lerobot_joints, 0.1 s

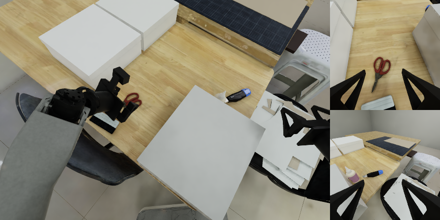R joints 31 -4 -3 125 -5 -25 1, 444 -253 175, 93 0 -36, 1 -100 0, 89. L joints 0 35 -14 -95 6 32 41, 561 236 68, 47 -53 -71, -75 -66 0, 89. Camera 277 169 578, 42 -10 -90, -8 -99 8
{"right_j1.pos": 31.0, "right_j2.pos": -4.5, "right_j3.pos": -3.2, "right_j4.pos": 125.4, "right_j5.pos": -4.9, "right_j6.pos": -25.2, "right_j7.pos": 0.7, "right_grip.pos": 99, "left_j1.pos": 0.2, "left_j2.pos": 35.4, "left_j3.pos": -13.8, "left_j4.pos": -94.5, "left_j5.pos": 6.0, "left_j6.pos": 32.1, "left_j7.pos": 41.4, "left_grip.pos": 99}

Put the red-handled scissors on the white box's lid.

{"right_j1.pos": 31.0, "right_j2.pos": -4.5, "right_j3.pos": -3.2, "right_j4.pos": 125.4, "right_j5.pos": -4.9, "right_j6.pos": -25.2, "right_j7.pos": 0.7, "right_grip.pos": 99, "left_j1.pos": 3.0, "left_j2.pos": 34.9, "left_j3.pos": -16.2, "left_j4.pos": -89.2, "left_j5.pos": 4.9, "left_j6.pos": 28.6, "left_j7.pos": 42.5, "left_grip.pos": 99}
